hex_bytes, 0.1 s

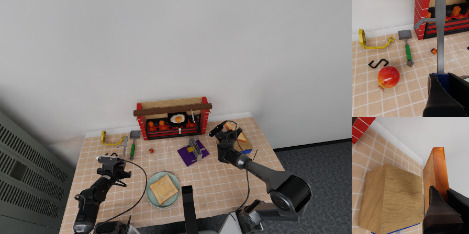R 262 725 504, 39 48 79, 61 -77 17, 10. L -274 726 337, 10 62 78, 99 1 -14, 18. Camera 939, -2 76 65, 100 3 0

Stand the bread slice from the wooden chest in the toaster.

80A75581A90C7BF827EE1800800800800800800FFF
